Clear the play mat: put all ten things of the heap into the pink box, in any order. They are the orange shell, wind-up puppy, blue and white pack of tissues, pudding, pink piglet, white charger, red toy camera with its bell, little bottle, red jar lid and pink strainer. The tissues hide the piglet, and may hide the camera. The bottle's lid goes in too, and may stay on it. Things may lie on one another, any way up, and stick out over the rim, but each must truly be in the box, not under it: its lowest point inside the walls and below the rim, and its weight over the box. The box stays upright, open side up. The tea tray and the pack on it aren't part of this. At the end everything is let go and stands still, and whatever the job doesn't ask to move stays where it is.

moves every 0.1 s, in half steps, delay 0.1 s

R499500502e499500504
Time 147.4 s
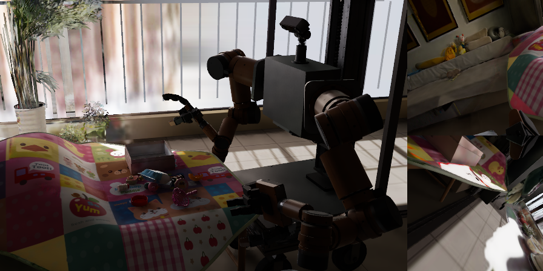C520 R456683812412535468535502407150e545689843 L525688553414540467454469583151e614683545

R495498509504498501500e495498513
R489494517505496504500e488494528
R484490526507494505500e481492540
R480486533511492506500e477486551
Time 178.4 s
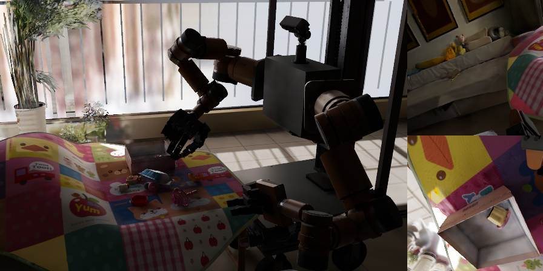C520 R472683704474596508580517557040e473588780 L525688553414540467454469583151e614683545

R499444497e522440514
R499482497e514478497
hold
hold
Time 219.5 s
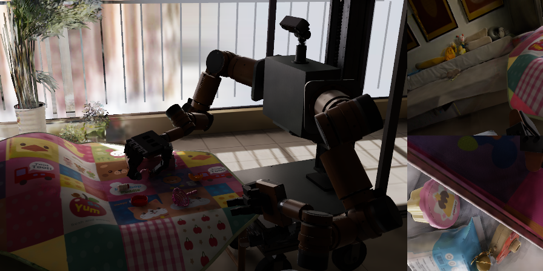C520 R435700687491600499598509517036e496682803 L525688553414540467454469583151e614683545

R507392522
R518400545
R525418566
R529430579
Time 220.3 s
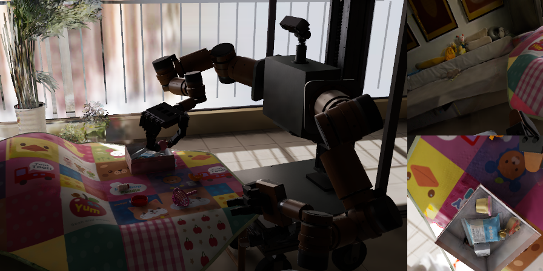C520 R450675705494600497598506521035e457623809 L525688553414540467454469583151e614683545

R431460573502514513500e501382515
R481486517502502507500
hold
hold
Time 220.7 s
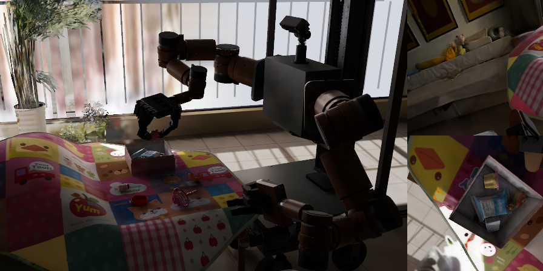C520 R444671711490599498598511518036e456604810 L525688553414540467454469583151e614683545

hold
hold
R499506502501502498500e501498496
R499518508505508493500e504494484
R500530517509516486500e508488471
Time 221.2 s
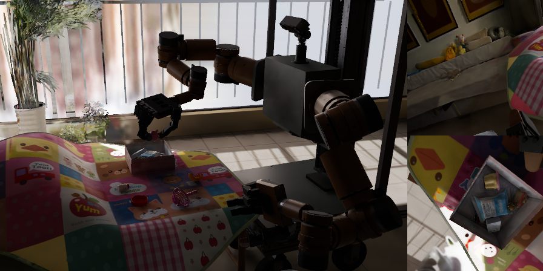C520 R444674712494600501599506513036e457603806 L525688553414540467454469583151e614683545

R504538525512524483500e514482456
R509542535517530483500e520478445
R514540543519532483500e525476443
R518534549519534483500e527472444
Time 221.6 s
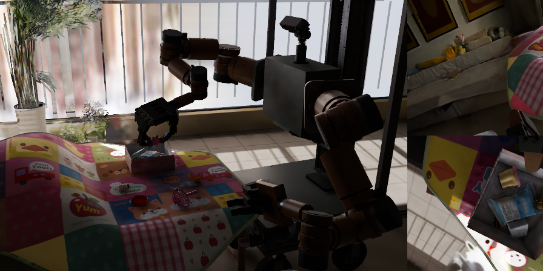C520 R446682720507599512600493493036e460599798 L525688553414540467454469583151e614683545

R524524551520534486500e530472445
R527514550519532490500e531474450
R527506544515526493500e530478458
R522500533512520496500e524482468
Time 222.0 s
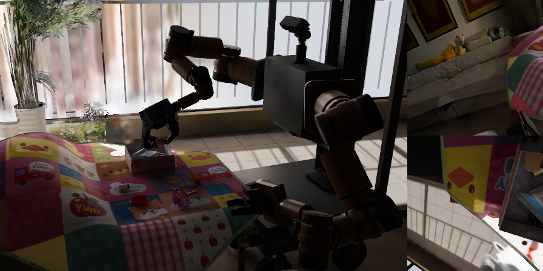C520 R452686732521595523593487466035e466594788 L525688553414540467454469583151e614683545

R514498520507512498500e516490480
R504500506e505496493
R499500502
hold
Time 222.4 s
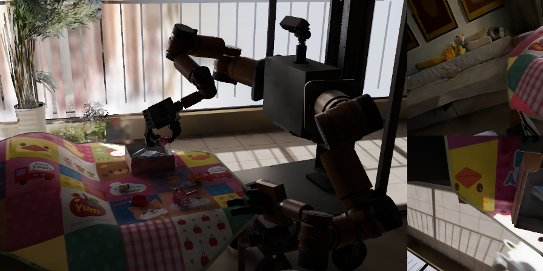C520 R453686734523594524592488463035e468593785 L525688553414540467454469583151e614683545

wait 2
R500510500
R500520500
R500522500
R500514500
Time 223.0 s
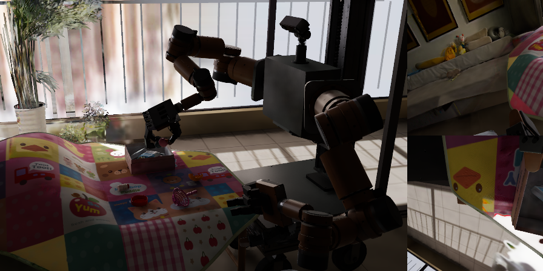C520 R453689734523594524592488462035e468594785 L525688553414540467454469583151e614683545

R500504500500500500540
R500500500500500500540
R500500500500500500521
R500500500500500500507
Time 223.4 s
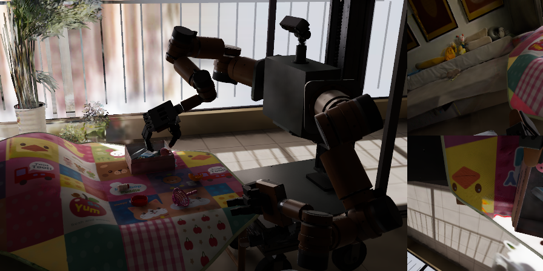C520 R453690734523594524592488462081e468595784 L525688553414540467454469583151e614683545

hold
hold
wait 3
R500470500
R500440500
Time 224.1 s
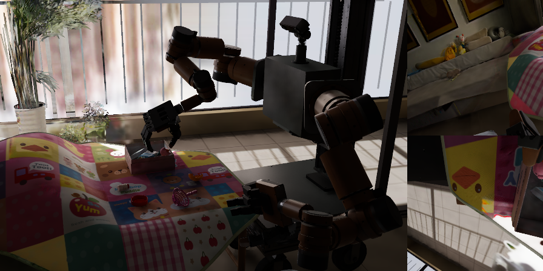C520 R453686734523594525592488463081e468593785 L525688553414540467454469583151e614683545

R499454497499500502490
R501478498499500502490
R502492501
hold
